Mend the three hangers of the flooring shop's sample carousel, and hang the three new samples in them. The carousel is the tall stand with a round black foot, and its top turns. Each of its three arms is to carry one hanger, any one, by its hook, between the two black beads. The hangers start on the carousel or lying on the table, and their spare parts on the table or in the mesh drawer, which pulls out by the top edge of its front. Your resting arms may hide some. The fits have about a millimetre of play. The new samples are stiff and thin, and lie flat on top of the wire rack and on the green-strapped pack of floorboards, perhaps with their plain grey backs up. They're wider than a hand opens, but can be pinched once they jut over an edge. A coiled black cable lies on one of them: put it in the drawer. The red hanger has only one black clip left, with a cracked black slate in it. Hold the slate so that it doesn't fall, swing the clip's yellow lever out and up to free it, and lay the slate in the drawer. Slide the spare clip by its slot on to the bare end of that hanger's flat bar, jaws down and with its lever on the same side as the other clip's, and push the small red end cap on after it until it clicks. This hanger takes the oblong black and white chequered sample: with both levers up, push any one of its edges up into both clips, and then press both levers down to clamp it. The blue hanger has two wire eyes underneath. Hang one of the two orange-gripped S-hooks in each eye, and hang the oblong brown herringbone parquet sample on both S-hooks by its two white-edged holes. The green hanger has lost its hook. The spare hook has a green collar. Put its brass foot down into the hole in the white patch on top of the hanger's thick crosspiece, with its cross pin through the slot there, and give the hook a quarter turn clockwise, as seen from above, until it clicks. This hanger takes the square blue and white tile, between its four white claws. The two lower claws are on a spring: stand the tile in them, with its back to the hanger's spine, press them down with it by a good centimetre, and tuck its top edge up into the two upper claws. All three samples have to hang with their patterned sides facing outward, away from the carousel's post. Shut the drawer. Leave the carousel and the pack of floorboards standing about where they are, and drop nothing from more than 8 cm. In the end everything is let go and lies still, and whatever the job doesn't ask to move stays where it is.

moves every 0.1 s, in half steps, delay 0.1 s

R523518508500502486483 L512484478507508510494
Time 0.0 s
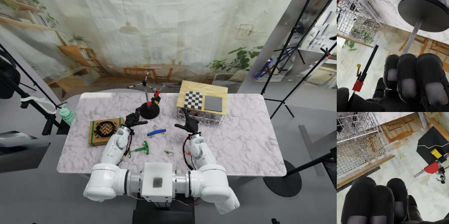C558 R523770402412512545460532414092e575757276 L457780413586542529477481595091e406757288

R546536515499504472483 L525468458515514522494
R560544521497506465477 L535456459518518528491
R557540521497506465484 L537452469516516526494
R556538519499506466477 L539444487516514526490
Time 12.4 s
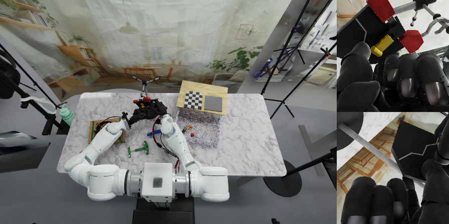C558 R469767430406490533469486406027e536758309 L458765423515516598594467491029e386737312

R484498496500500500474 L500500506500500500480
R486496495500498500474 L501498501500500500480
R497500497 L501498501500500500494
L501498501500500500495
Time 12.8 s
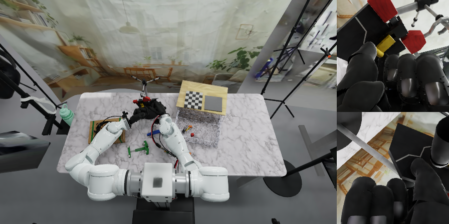C558 R467767429406490532469486406006e536758309 L458765423514516598594467491016e387737312

L500498500500500500495
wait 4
L500498497486506500490
L498496493473510502490
L496492493469512504490
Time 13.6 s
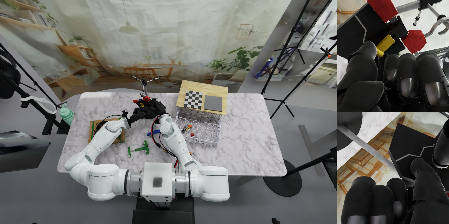C558 R467767429406491532469486406006e536758309 L458765423518525595594466491016e385735313

L496492493468512505490
L496492496468512505490
L496492496468512503490
L496492496468512503490
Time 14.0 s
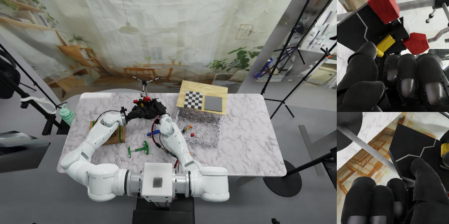C558 R467767429406491532469486406006e536758309 L457763421525548584594466491016e383730316

L494492497468512505490
L494490497468512505490
L496490499468512503490
L497492500468512503490
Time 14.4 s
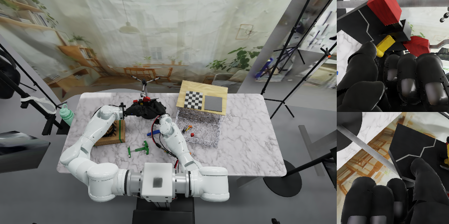C558 R467767429406491532469486406006e536758309 L456762420531567567594467491016e384726322

L497492500466512504490
L496490502466510504490
L496492502466510504490
L497492503468512503490
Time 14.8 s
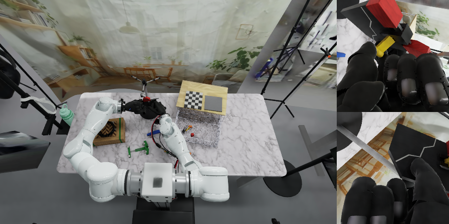C558 R467767429406491532469486406006e536758309 L456760419534582546594467491016e389722330

L497492503466512504490
L496492504466512504490
L497492506466512504490
L499496504480506503490
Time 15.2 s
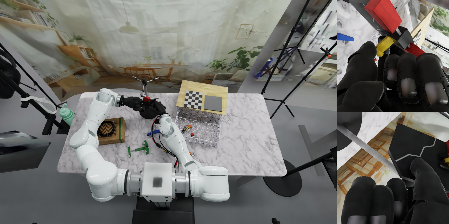C558 R467767429406491532469486406006e536758309 L455758419536591521593465490016e395717339

L497500506494500503490
hold
hold
hold
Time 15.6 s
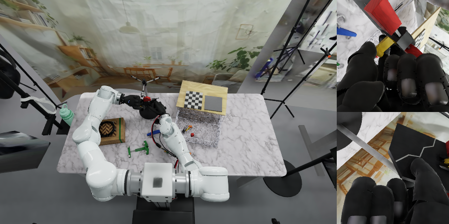C558 R467767429406491532469486406006e537758309 L455758419535592519594466491016e398714343

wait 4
R501516499500500489497
R504534498498500476497
R526534478489496473497
R548524457481490477497
R545508460487492485497
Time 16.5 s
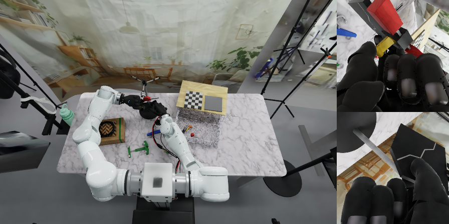C558 R471772425404508528471483406006e541759308 L455758419535592519594466491016e398713343

R545492460488492489497 L501500499500500500518e496484502
R548490452484490491497 L501500499500500500518e494482503
R556484451484492491497 L496500499502502504511
R536488470490496493497
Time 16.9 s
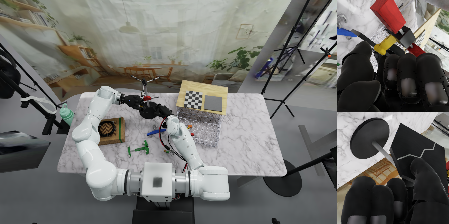C558 R480771416404518521475475406006e551761303 L455758419534592519594467491027e397712343

R534486469491496495497
R542486455487492493497
R555482450486492492497
R536486470491496495497
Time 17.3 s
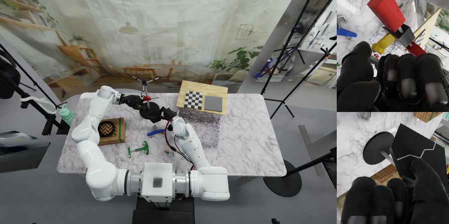C558 R488768407404524513479467408006e560760300 L455758419534592519594467491027e397711343

R536486470490496493497 L494488497499498499505
R547488456486492492497 L490474496499498499505
R559482454487492491497 L486468495e477474492
R540490472491496492497 L493478496e483476495
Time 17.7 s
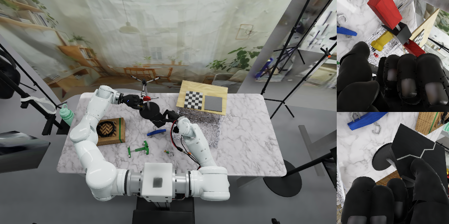C558 R496765399405529506482459410006e568759299 L454754418536591519593465492031e395710342

R543494477493496490497 L491492497497492497500
R556496470488494486497 L494494497493484493500
R571492468487494485497 L491496497490480490500
R545492482493496490497 L496500496494490495500
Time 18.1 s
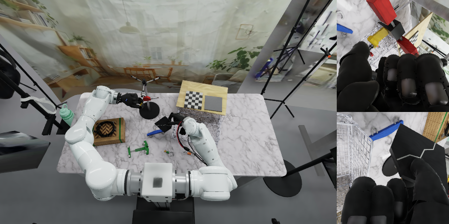C558 R505765392407537498483453413005e577755298 L452751419537591519592462502031e391709339

R549498494494498489497 L496502496494490495500
R562504492490496485497 L496500499491482489500
R579502495489498479497 L493500496490480488500
R551500498494498486497 L494504495493488493500e484500482
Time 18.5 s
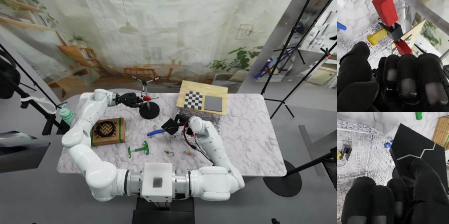C558 R516765390411546493481449416005e585751299 L451751419541589519589456514031e387711335

R550504505495498487497 L496502496493488493500e484498485
R564512505491498483497 L493500499491484492500
R580512511489500479497 L491502497488482489500
R551506510494500489497 L494504495493488493500
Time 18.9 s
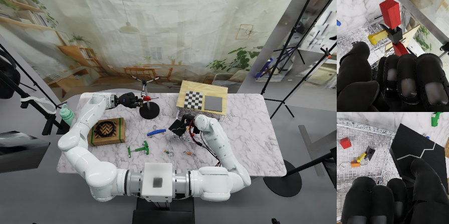C558 R528767390417554488476446419005e591746301 L450750419545587518583452526031e384712331

R551508512494498489497 L494504495493488493500
R563516512491496483497 L494498500490484488500
R577518520489498479497 L492502500487482488500
R550512514493500488497 L494504497493490493500
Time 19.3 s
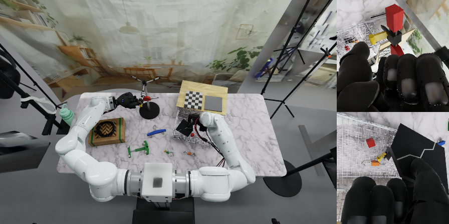C558 R539770392423561482473444422005e595741305 L449750419549585518576448539031e382713327

R550514514493500488497 L494502497493490493500
R561522511488496483497 L493498502488484489500
R576524516487498479497 L490502502487482488500
R549514513491500486497 L493504499493490493500
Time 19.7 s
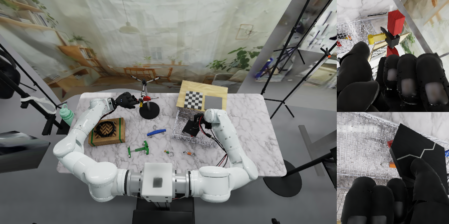C558 R550774394430568476468441426005e597737308 L448749420553583517568446549031e380714324

R546518510493498488497 L493504499490490493500
R558530508490496485497e515472519 L494498503487486491500
R573536510485498481497e514468524 L492502503485484489500
R550522508490500488497 L494502500491490492500
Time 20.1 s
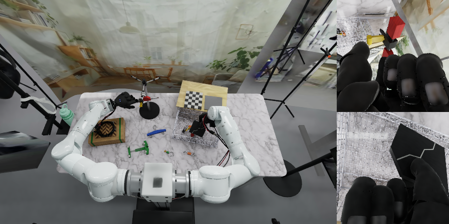C558 R560779396438572469464439429005e599733312 L446749420557581516560446560031e378715322

R540528504490500490497 L493504502490490493500
R547542500490498488497 L493500504484486491500
R551552498488498486497 L492502506483484489500
R534556505491500492497 L490502507480482487500
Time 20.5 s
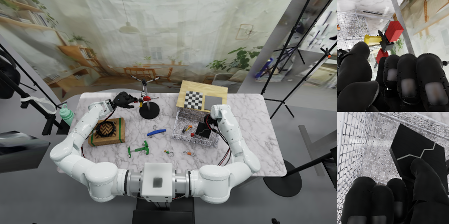C558 R569786396445575463460437433005e598732315 L445749421561578514550449570031e377715320

R517560511496500496497e491500516 L488504510475480482500
R506562511e488504513 L489504512474480484500
R506554508 L489506512477484487500
R500500500 L500500500500500500500
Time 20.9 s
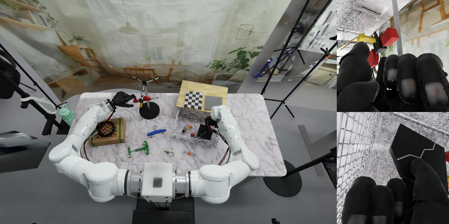C558 R570792397446575462460437434005e598732316 L443749424568573509534457584031e377715318

R500500500500500500497 L500500500500500500500
L501498501496498496500
hold
hold
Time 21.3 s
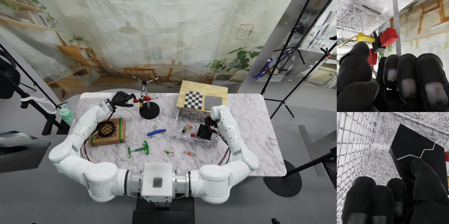C558 R570792396446575461460437434005e597732316 L443749424568573509534457584031e377715318

hold
R498498490500490492540 L497502509487494493500
R495498482501480484540 L495502514477490487500
R491502480501480484540 L492502520474488487500
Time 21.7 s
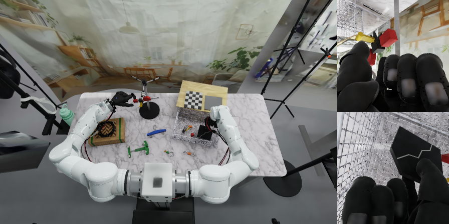C558 R569792395452578458461439431037e598732316 L442749425571570506529463588031e377715319

R494508483500484486540 L491502522474488487500
R497520489498492493540 L491500519477488487500
R498524496500498497522 L491500516478490488500
R503524497500500500508 L493500513483492492500
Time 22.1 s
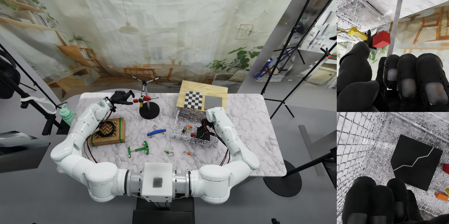C558 R568795393460580456462442428086e598731316 L440750429578563499519478596031e378715320

R500514497e504492501 L493502513484492491500
R501506499e506490503 L493502513481492488500
R506500500 L495504511483492492500
R506500500 L496506510483494492500
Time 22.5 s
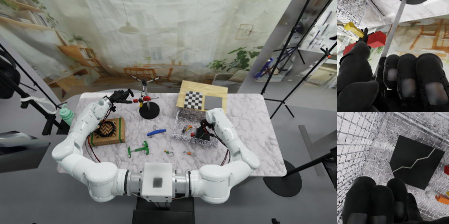C558 R568797393460580455463441428087e598731316 L439750431582558497512489599031e379716322

L496508507481494491500
L493510507481494491500
L499506504491496495500
hold
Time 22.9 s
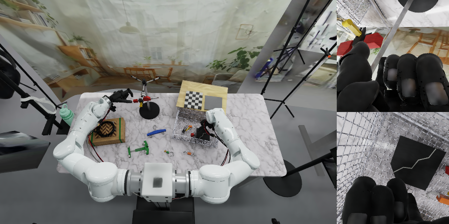C558 R568797393460580455462441429087e598731316 L438752432585552494508499600031e380716323

hold
hold
hold
R497472494499500499492
R495446487499498499492
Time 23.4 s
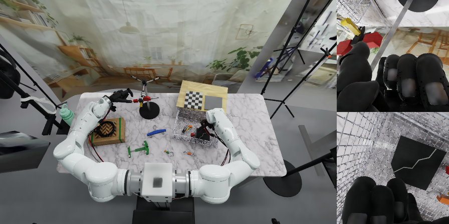C558 R569795392460580455461440430085e599730316 L438752432585552494508499600031e380716323

R486458498507486501490
R480488506514476502494
R476510505514468502492
R475516504514466502494
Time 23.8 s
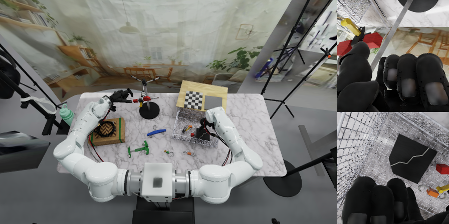C558 R565790393465583456473446420072e601729314 L438752432585552494508499600031e380716323

R470516505514468505491
R470516505514468505494
R470516505514466502492
R469516504513466504494
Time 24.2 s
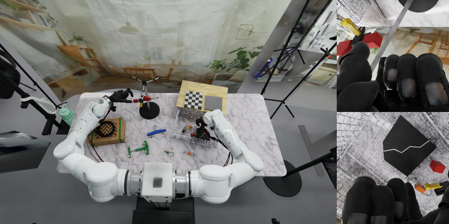C558 R559793395473587458495456411059e601730312 L438752432585552494508499600031e380716323

R466514504514468505491
R468514503514468505494
R466514501514466505492
R468514503514468505494
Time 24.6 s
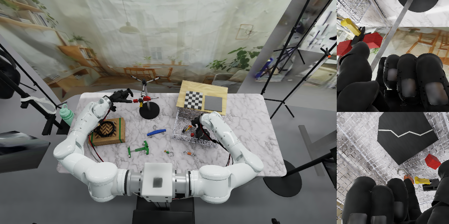C558 R552795397479590463518466408047e601730311 L438752432585552494508499600031e380716323

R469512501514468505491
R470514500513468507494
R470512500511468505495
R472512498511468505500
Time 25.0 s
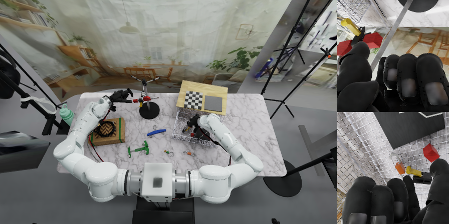C558 R546797398483593468541477411037e601731311 L438752432585552494508499600031e380716323

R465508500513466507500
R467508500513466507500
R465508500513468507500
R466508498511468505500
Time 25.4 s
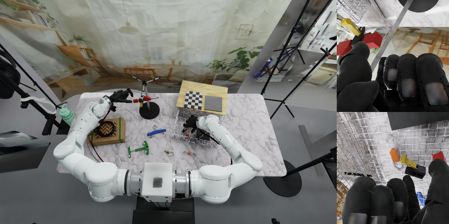C558 R540799398486596475562488422036e600731312 L438752432585552494508499600031e380716323

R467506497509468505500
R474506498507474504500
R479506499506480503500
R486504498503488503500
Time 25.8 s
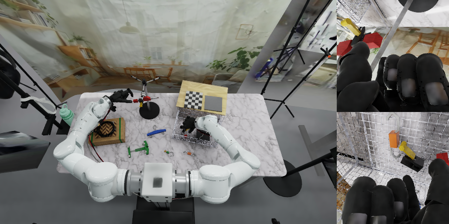C558 R535800398488597478576495435036e599732314 L438752432585552494508499600031e380716323

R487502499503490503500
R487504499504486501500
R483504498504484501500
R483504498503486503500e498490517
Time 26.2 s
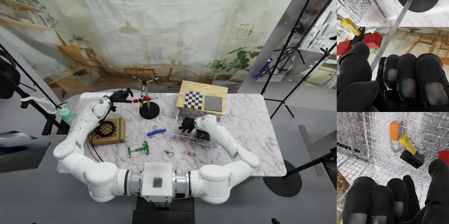C558 R532800398488597480581498442036e598731316 L438752432585552494508499600031e380716323

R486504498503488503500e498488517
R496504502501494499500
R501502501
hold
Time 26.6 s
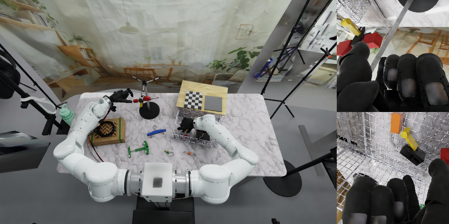C558 R531801398488597481584499446036e598730318 L438752432585552494508499600031e380716323

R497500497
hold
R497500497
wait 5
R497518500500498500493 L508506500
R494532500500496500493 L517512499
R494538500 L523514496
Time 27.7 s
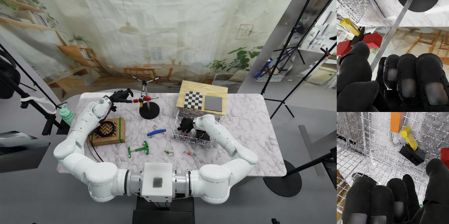C558 R530803397489597480585499448029e597731319 L440753432585552494508499600031e380717323

R497530503499498499500 L517512497
R499522501 L513508498
R500516503 L510508498499500501495
R503516503 L513508498499500501495
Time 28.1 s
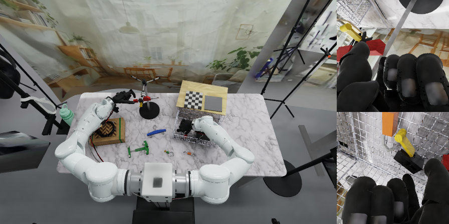C558 R529808397489597479586498449029e594733320 L443755432585553494508499600031e381718324

R503516503 L513508498
R503516503e497494509 L515508498
R501516501e497494509 L513508498
R504510501 L510506498
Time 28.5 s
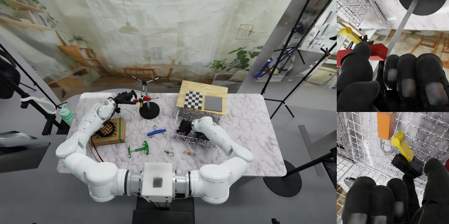C558 R529811398489597479586499448029e594733321 L445756432585553494508500600029e381718324

R504504501499500499479 L503502500500500500479
R503500503500500500479 L500500500500500500479
R503500503500500500493 L500500500500500500495
R503500503501500499493 L500500500500500500495
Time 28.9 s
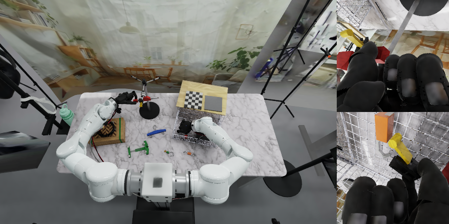C558 R529811397489597479586498449016e593732321 L446757432585553494508500600015e382718324

R503500503501502499493 L500500500500500500495
hold
hold
hold
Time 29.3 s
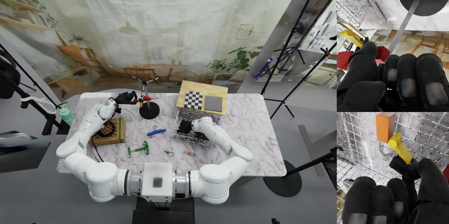C558 R529811398490597479585498448016e594732321 L446757432585553494508500600015e382718324

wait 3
R500472500
R501444501500502503490
R507432507498510514490
R513436509494516521490
R516444512492522523490
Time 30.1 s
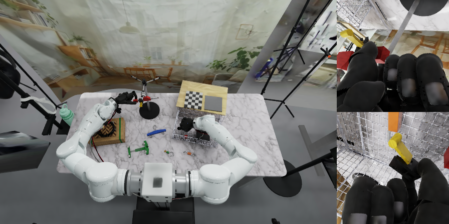C558 R530800399479595478581504442016e598730318 L446757432585553494508500600015e382718324

R510444515492524526490
R503444517494524527490
R501444520492524526490
R489444523491524527490
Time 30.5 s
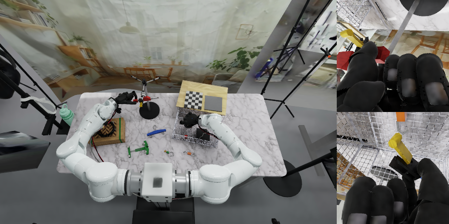C558 R531788402457588478568515428016e601728315 L446757432585553494508500600015e382718324

R484444526491524527490
R475446526491522527490
R468446528491522527490
R460446528490522529490
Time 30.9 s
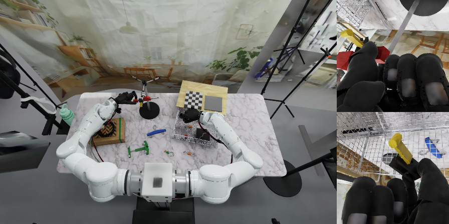C558 R527776408437575481550521416016e601729314 L446757432585553494508500600015e382718324

R456444527490520529490
R451446529490520529490
R449446529490520529490
R447446527487518529490
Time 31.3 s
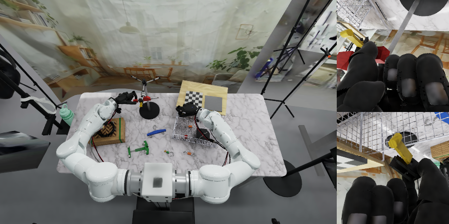C558 R518765414420559487531523408016e598732315 L446757432585553494508500600015e382718324

R449444529485518530490
R450442530485518530490
R451442529487518529490
R451442529485518527490
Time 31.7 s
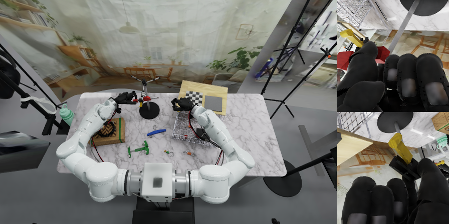C558 R509754421408540494513517402016e592736318 L446757432585553494508500600015e382718324

R451442526484516529490
R453444524484516529490
R456446524483516530490
R454456520485514527490
